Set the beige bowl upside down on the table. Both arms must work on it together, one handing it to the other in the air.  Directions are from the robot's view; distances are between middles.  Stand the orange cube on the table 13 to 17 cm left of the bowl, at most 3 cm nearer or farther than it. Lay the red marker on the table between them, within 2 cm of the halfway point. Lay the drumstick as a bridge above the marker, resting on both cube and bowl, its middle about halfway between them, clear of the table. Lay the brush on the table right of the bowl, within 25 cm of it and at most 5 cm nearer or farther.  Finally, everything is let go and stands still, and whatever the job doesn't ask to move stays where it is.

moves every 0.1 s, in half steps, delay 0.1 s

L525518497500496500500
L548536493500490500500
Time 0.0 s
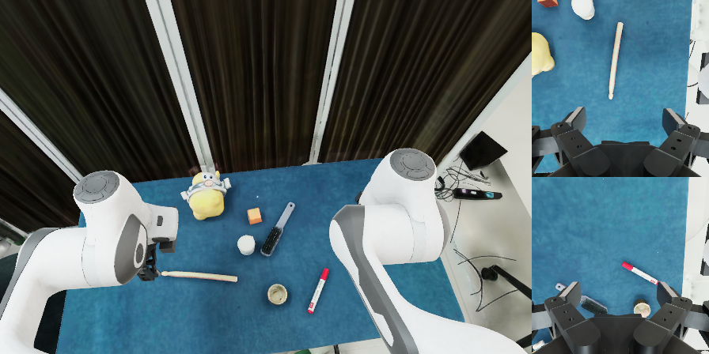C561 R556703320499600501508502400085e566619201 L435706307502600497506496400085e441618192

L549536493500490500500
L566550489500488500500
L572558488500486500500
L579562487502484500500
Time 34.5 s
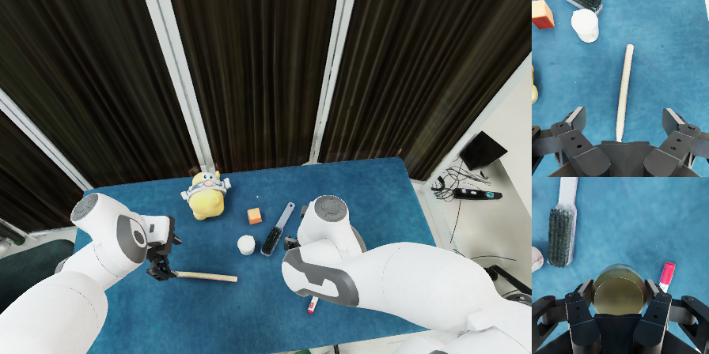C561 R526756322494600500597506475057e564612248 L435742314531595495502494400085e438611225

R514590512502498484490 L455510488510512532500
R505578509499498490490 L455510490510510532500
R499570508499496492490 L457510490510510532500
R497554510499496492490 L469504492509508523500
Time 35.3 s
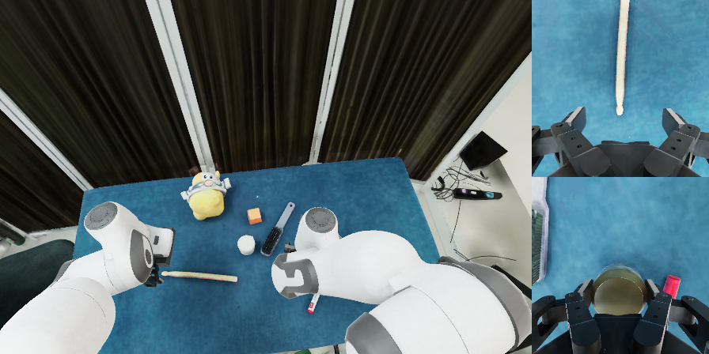C561 R527769323498600500597502475057e550615258 L425747313511599497496498400085e439611225

R501534508499496494490 L478500495505506519500
R503534508501496494490 L478500497505506519500
R503534508501496494490 L480500497506506517500
R503532507501496494490 L486498498506504513500
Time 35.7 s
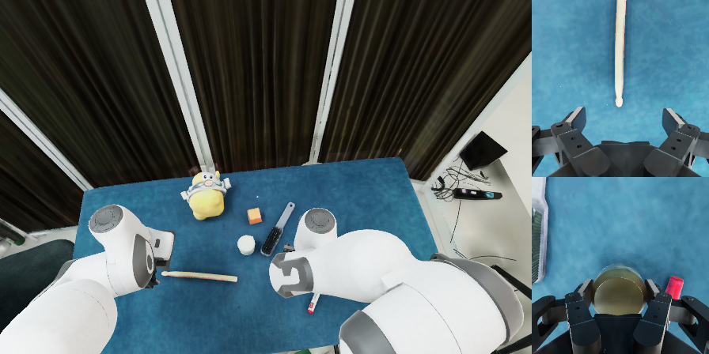C561 R527770323498600500597502475057e548616260 L423749312504600498495498400085e440611225

R503530507499496494490 L490496501505504511500
R501528506499498494490 L494494501505504509500
R501526506499498494490 L494492501503504507500
R501524506499498494490 L496492501503502507500
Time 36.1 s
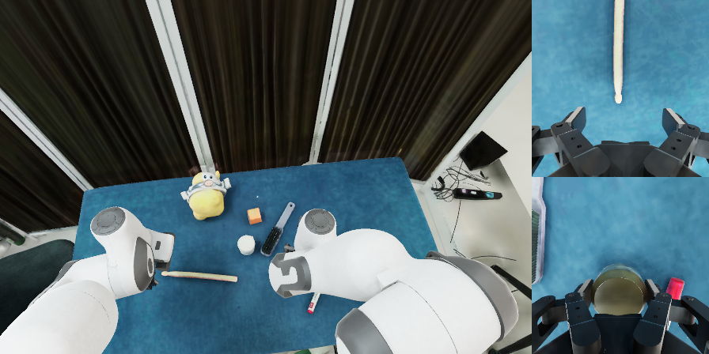C561 R527771323498600500597502475057e547616261 L422749312503600498494498400085e440611226

R501524506499496494490 L496492501503502507500
R503520505 L496492501503502507500
R504514503 L498492500
R504506501 L498492498
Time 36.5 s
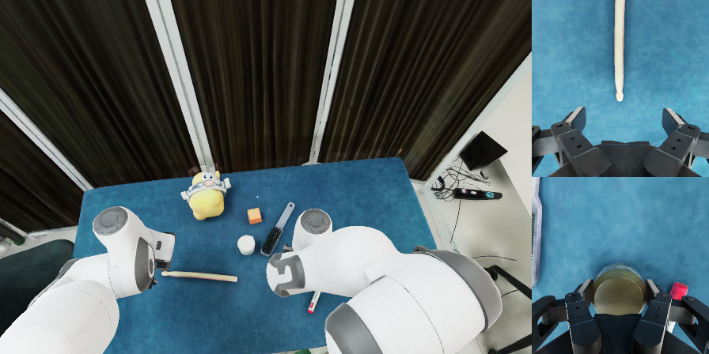C561 R527774324501600500597499476057e544618263 L421749312500600499493499400085e441611225

L498494498
R500496498 L500494498
R500496498 L500496498
R500496498
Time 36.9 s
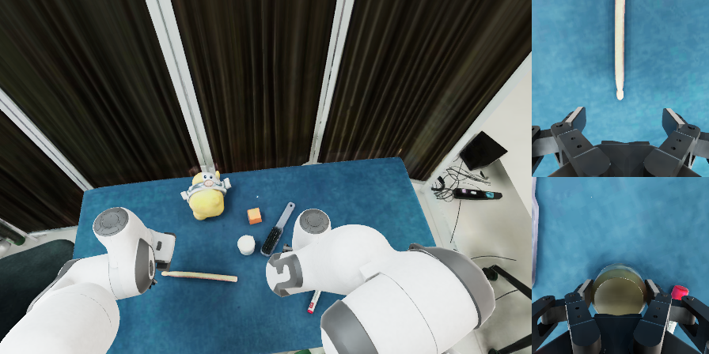C561 R527774324501600500597499477057e543618263 L421748312500600500493500400085e441611224

R500496498
R500496498
R500496498
R500496498
R500496498
R500496498500502502525
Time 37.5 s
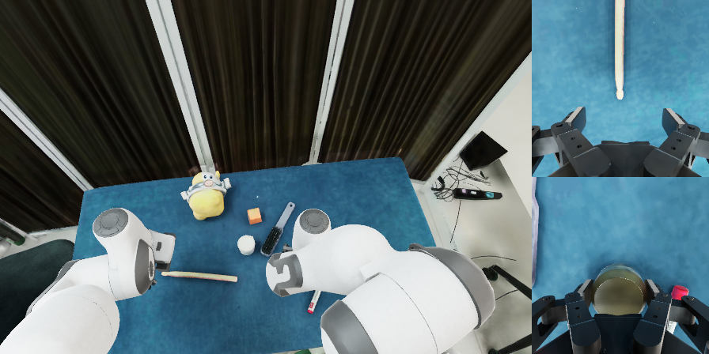C561 R527774324501600500597499476057e543618263 L421748312500600500493500400085e441611223

R500496498500502502525
R500496498500500500525
R500496498500500500518
R498496498500500500505
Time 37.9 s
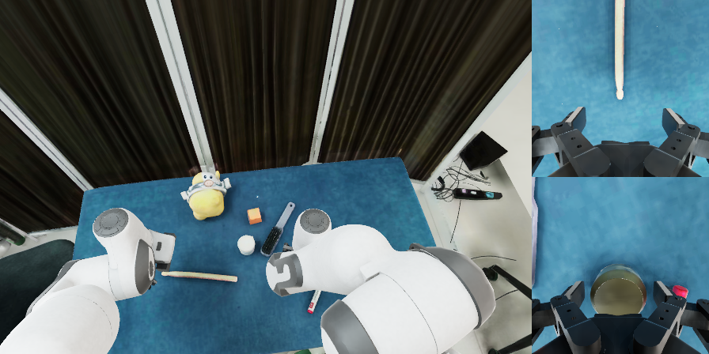C561 R528774324501600500597499476082e543618263 L421748312500600500493500400085e441611223

R498496498
R498496498
R498496498
R499496496
R499496496
R499498496
R499500494
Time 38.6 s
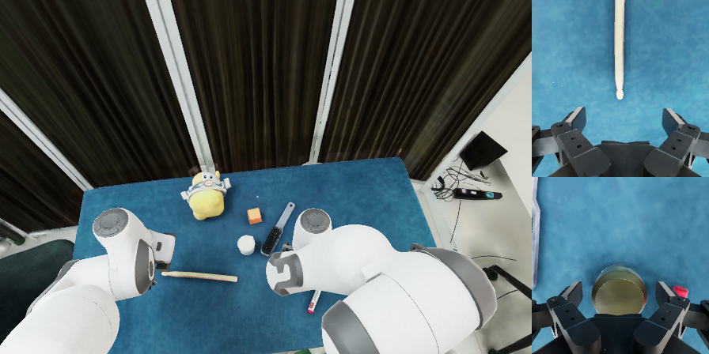C561 R527774324501600500597500476082e544618263 L421748312500600500493500400085e441611223

R501474494
R501446494
R489408507500508502500
R473382518501514504500
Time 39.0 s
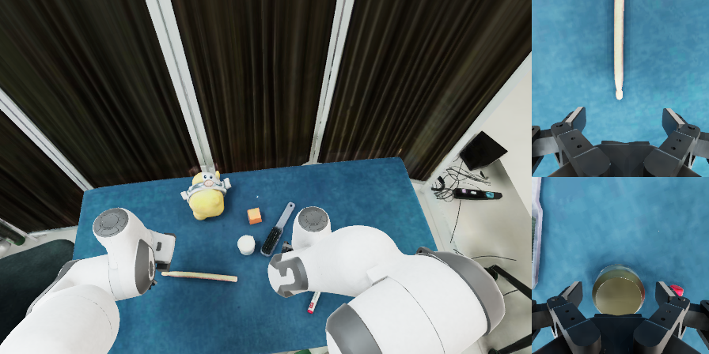C561 R528769325503600500597497476082e548616260 L421748312500600500493500400085e441611223

R452400538501518506500
R440430556501520506500
R435464574500520502500
R453492562499516496500
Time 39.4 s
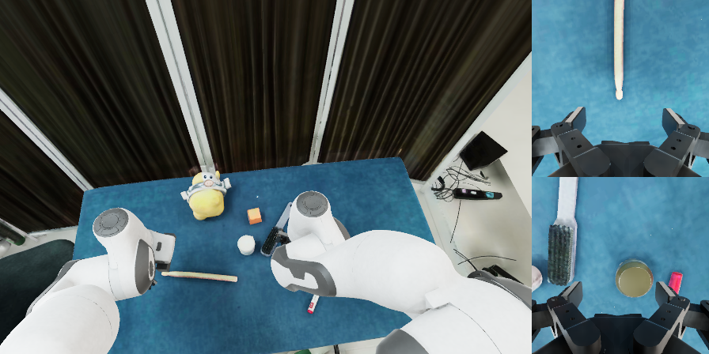C561 R521755329498600501595502468082e557613253 L421748312500600500493500400085e441611223

R452514566499516494500
R452530568499516494500
R452536570499516494500
R455538564497514493500
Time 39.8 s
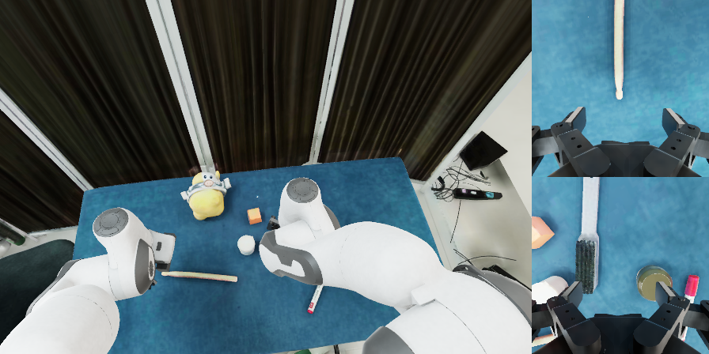C561 R515754336497600501592503461082e552614256 L421748312500600500493500400085e441611223

R457536559497512493500
R460534551497510493500
R466530544499510496500
R468528538499510496500e452526538
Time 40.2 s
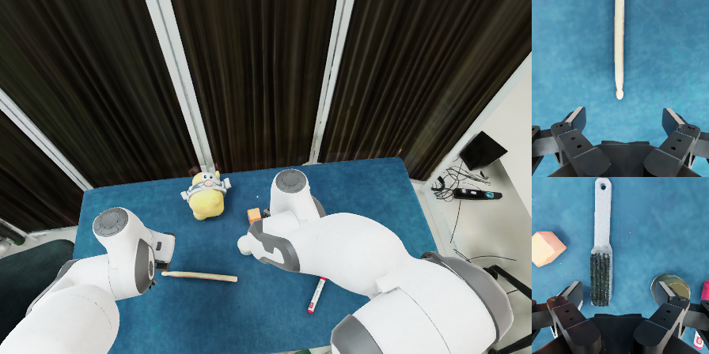C561 R511755342499600501591501458082e545616259 L421748312500600500493500400085e441611224

R469526532498508498500e458524537
R471526530496508497500
R477526531496508497500
R479526533496508497500
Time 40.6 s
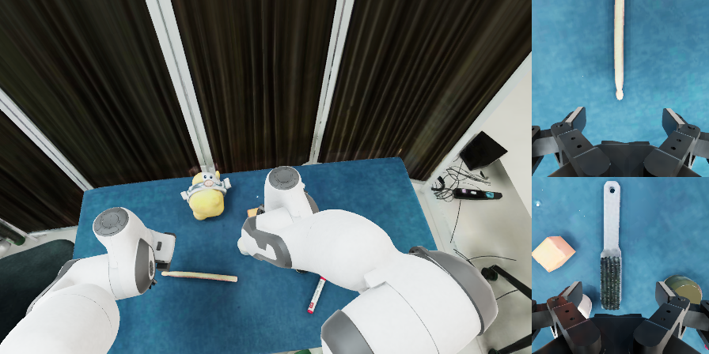C561 R508756344500600501590501456082e543618261 L421748312500600499493499400085e441611224

R482526530496508497500
R482528524496506499500
R485528518496506499500
R486526514
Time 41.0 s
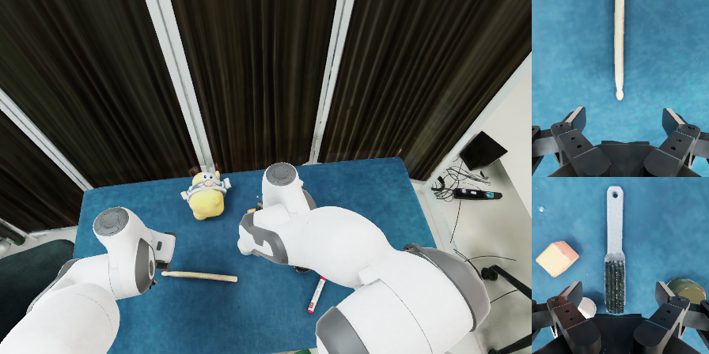C561 R507756346500600501589501454082e541618262 L421748312500600499493499400085e441611224

R488526514
R488524514
R490524515
R494522511
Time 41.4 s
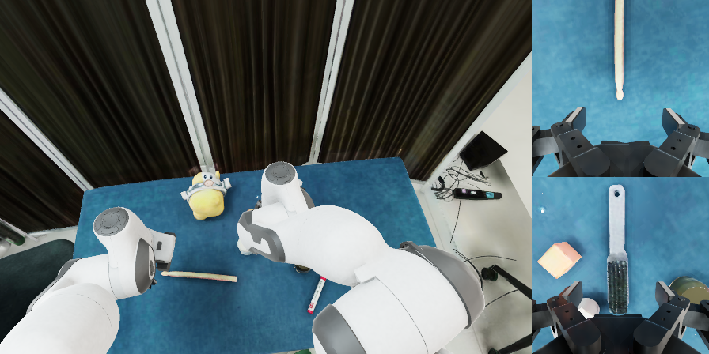C561 R506757347499600500588501452082e540619264 L421748312500600499493499400085e441611224

R499516506
R502506502
hold
R500492498
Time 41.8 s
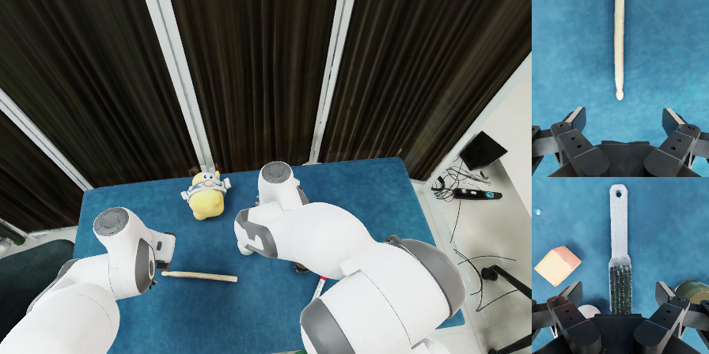C561 R505760348501600500588499452082e537621266 L421748312500600499493499400085e441611224

R501490496
R501492496
R501492494
R501492494
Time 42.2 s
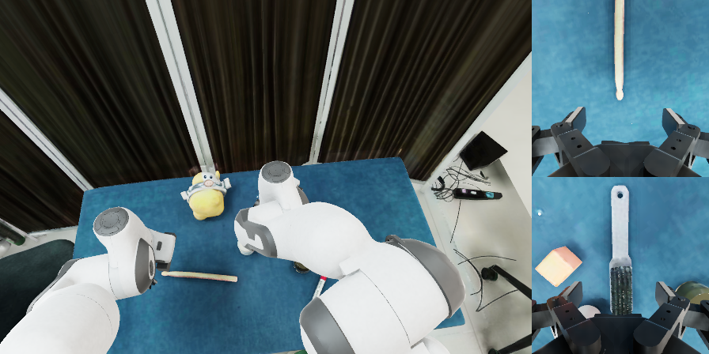C561 R505760349501600500588499453082e537621266 L421748312500600499493499400085e441611224

R501492494
R503492494
R503494494
R503496494
R505500495
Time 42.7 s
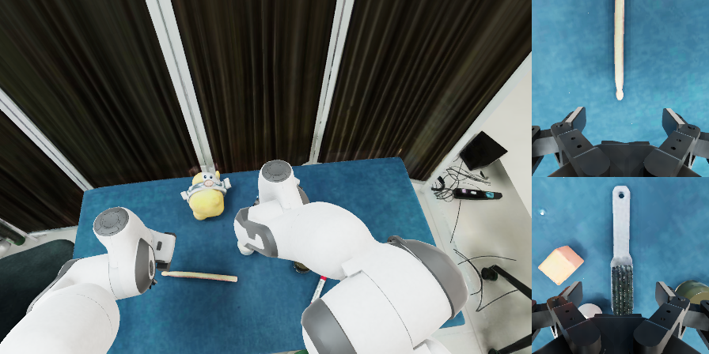C561 R505759349500600500588500453082e538621265 L421748312500600499493499400085e441611224

R505502495
R505504495
R505502497
hold
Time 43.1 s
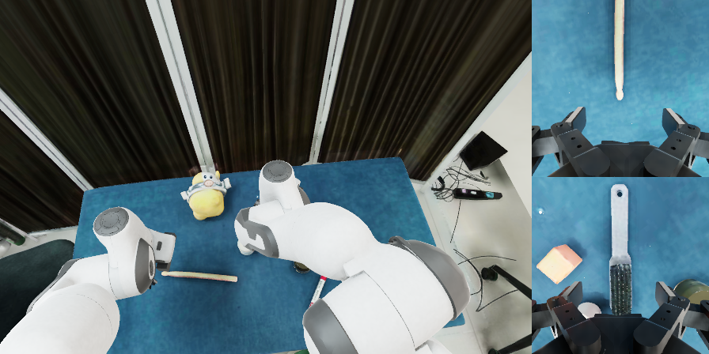C561 R505759348500600499588499452082e538621265 L421748312500600499493499400085e441611224

R502522498502498500484
R502544498502498500484
R502544500502498500485
R499556504
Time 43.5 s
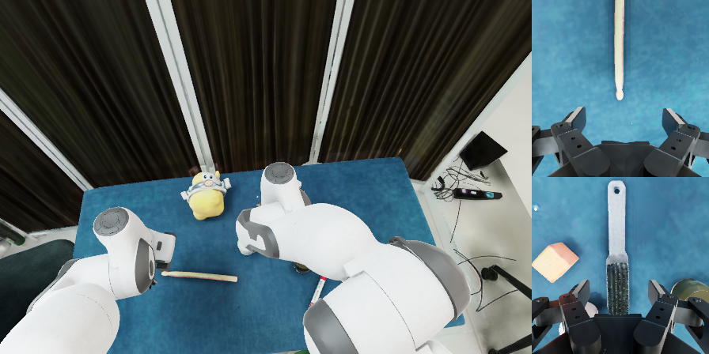C561 R506761346499600499588500453066e537621266 L421748312500600499493499400085e441611224

R497562510
R494564513
R494564515
R494558515
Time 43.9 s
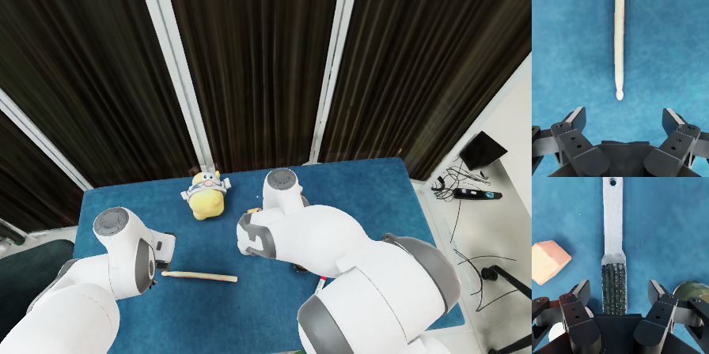C561 R507767345499600499588500453066e535623268 L421748312500600499493499400085e441611224

R494552517
R492546517
R491538519
R491538519
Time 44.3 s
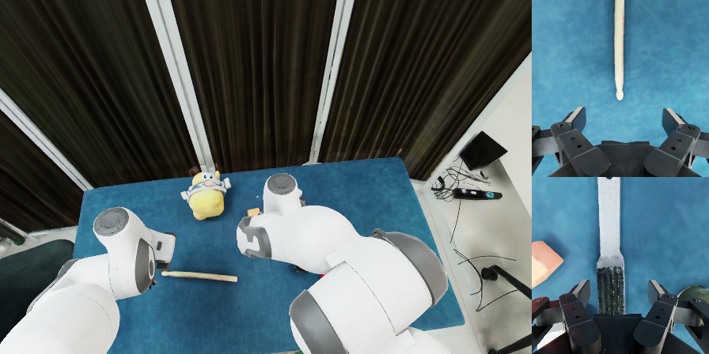C561 R507770345499600499588500453066e533624270 L421748312500600499493499400085e441611224

R489538521
R489540521
R489536521
R489532521
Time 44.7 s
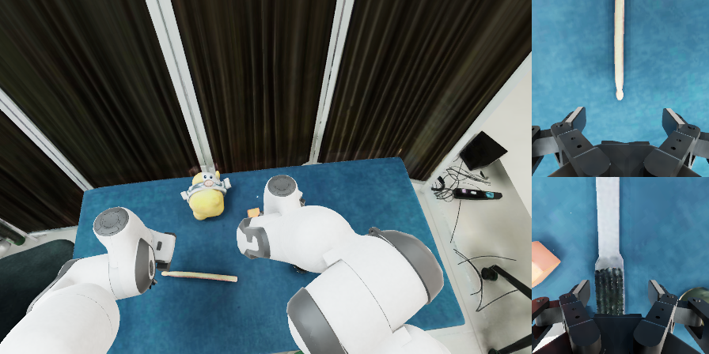C561 R507772345499600499588500453066e533625271 L421748312500600499493499400085e441611224

R489528523
R487524522
R489524521
R494520515
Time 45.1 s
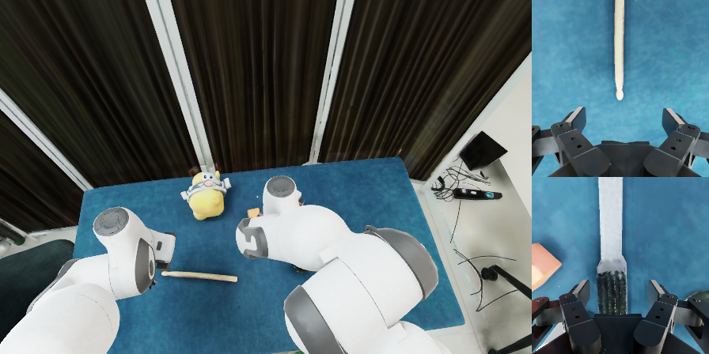C561 R506774346499600500588500453066e531627272 L421748312500600499493499400085e441611224

R497514508
R500506502
hold
R500492498
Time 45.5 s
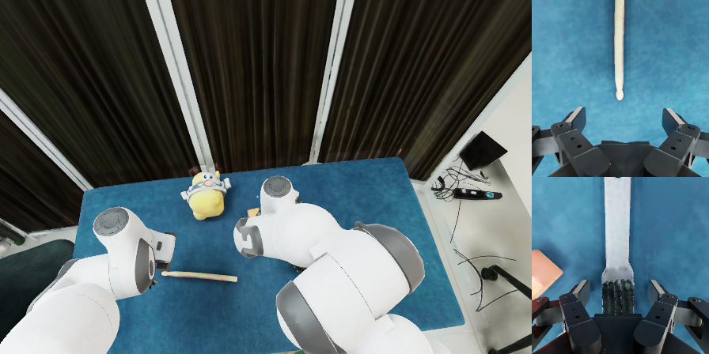C561 R506777348501600500589499454066e529629274 L421748312500600499493499400085e441611224

R501490496
R501490496
R501492496
R501492496
R501492496
R501492496
R503492494
R503494494
R505498493
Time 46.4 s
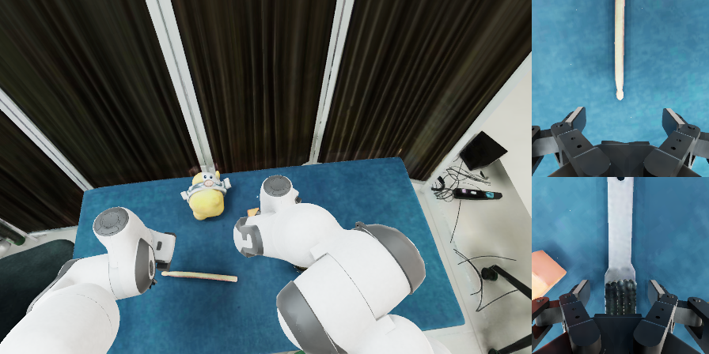C561 R505776348500600500589500453066e529629274 L421748312500600500493500400085e441611224

R505500491
R505502491
R503500492
R503500496
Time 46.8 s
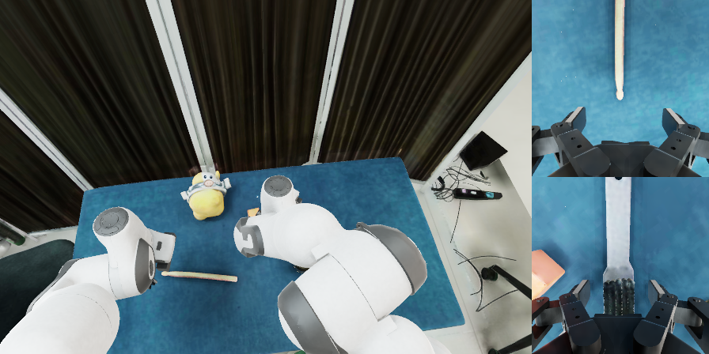C561 R506776347500600500588500453066e530628273 L421748312500600500493500400085e441611224

R500498498500500500460
R500498500500500500460
R500500500500500500460
R500500500500500498460
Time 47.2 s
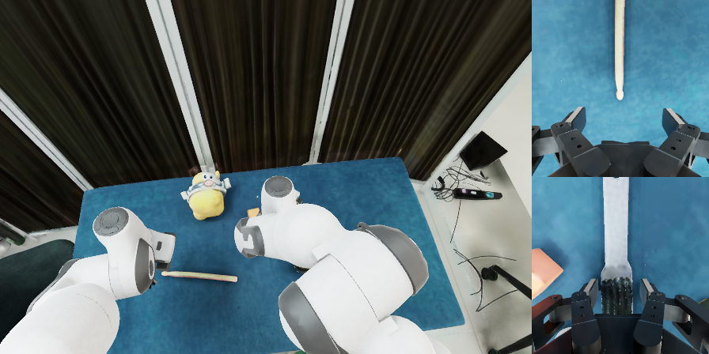C561 R506775347500600500588500453034e530628273 L421748312500600500493500400085e441611224

R500502500500500498466
R500502500500500498466
R500502500500500498466
hold
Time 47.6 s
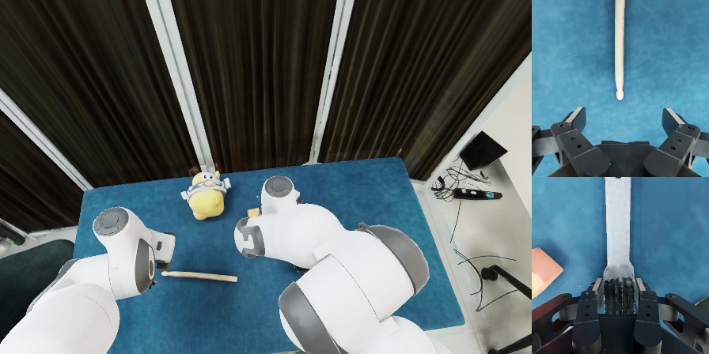C561 R506775347500600500588500453034e530628273 L421748312500600500493500400085e441611224

hold
hold
hold
R502474502
R502446502
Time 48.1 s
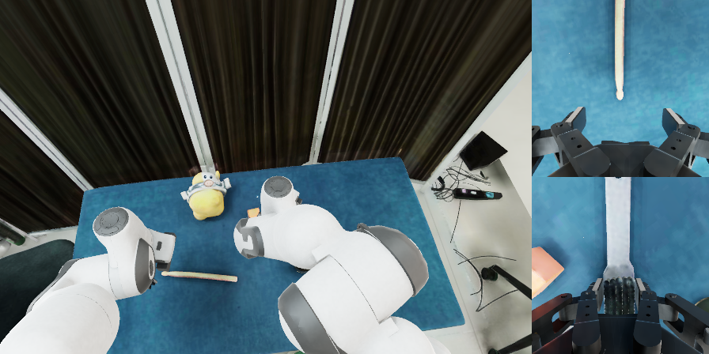C561 R506775347501600500589499453034e531627271 L421748312500600500493500400085e441611224

R526414490500490500490
R547386478500478500490
R572402462500472502490
R586428450499470504490
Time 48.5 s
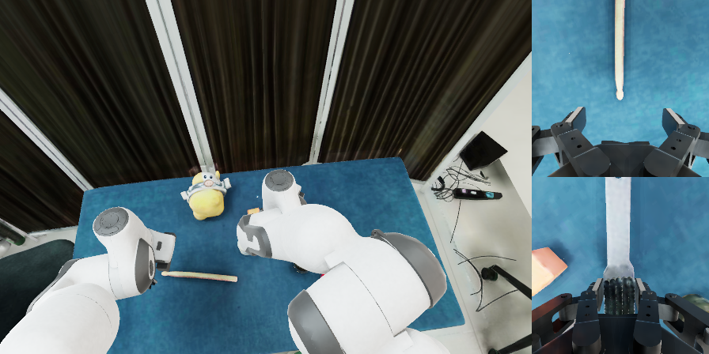C561 R511764347502600500591498460034e536623267 L421748312500600500493500400085e441611224

R593456442499470504490
R572478452500476502490
R572488460502476502490
R574490466504474503490
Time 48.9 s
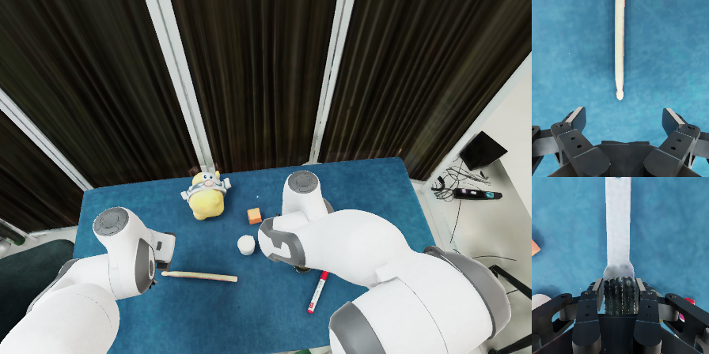C561 R523760339501600498596498470034e548616261 L421748312500600500493500400085e441611224

R583492467506470503490
R568490475506476503490
R570486474506476503490
R573484472506474503490
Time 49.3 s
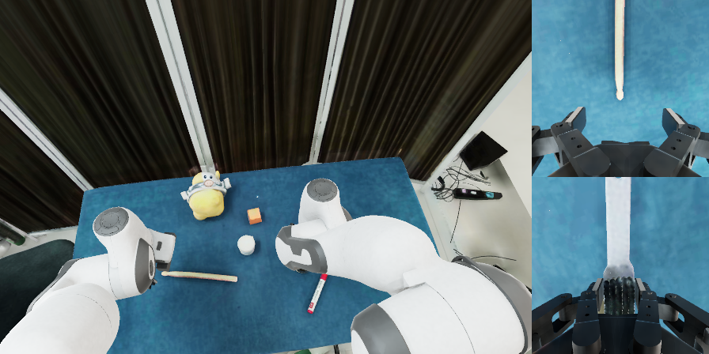C561 R534761334502600497598498482034e554614258 L421748312500600500493500400085e441611224

R581484469506470503490
R566486477507476505490
R568488475507476505490
R570492474507474505490
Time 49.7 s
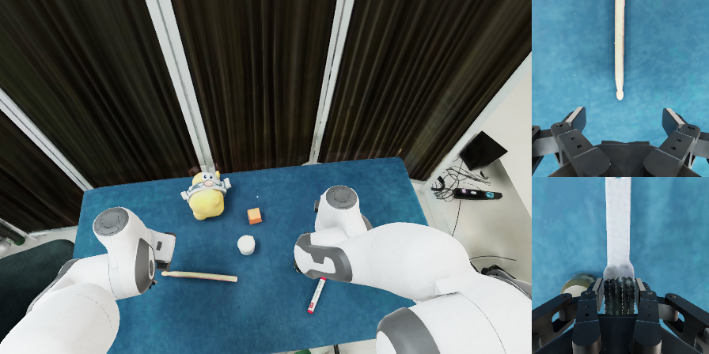C561 R545760329502600497600498493034e561613254 L421748312500600499493499400085e441611224

R577496471507472505490
R575514472507472505490
R564524477507474505490
R551532485508476503490
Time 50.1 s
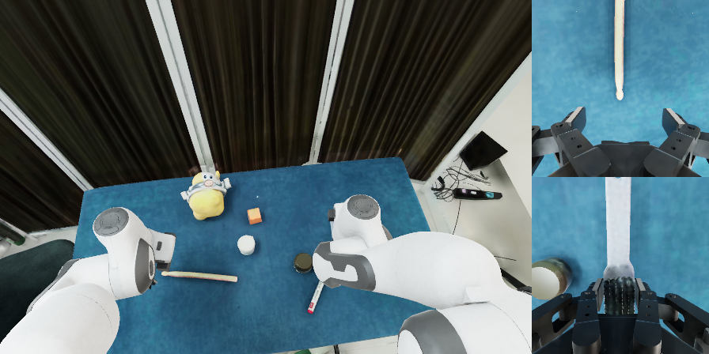C561 R556763324501600497600500506034e566613252 L421748312500600499493499400085e441611224

R531536494506482501490
R520538505506488501490
R514540512505494497490
R514540516503496494490
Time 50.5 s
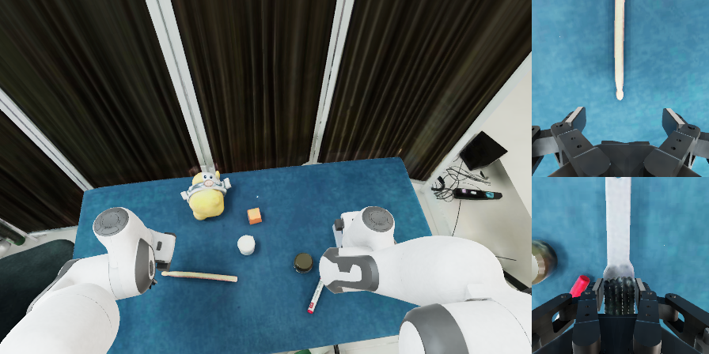C561 R558767321497600499599504512034e565613254 L421748312500600500493500400085e441611224

R514536516503496492490
R513532520503496492490
R511530522503496492490
R512528526505498493490
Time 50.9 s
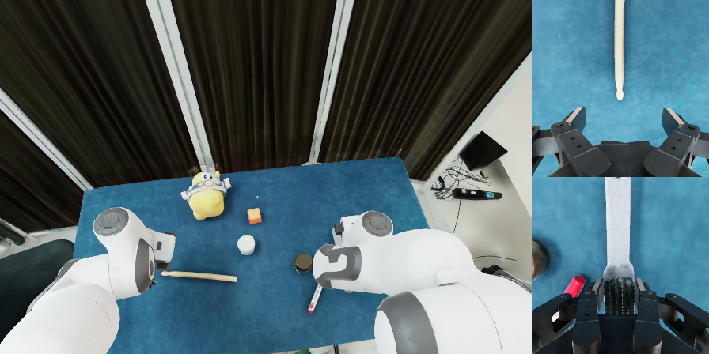C561 R558771319497600498599503513034e559614259 L421748312500600500493500400085e441611224

R514526528505498495490
R516522529503498494490
R516516529503498494490
R514512528503498494490
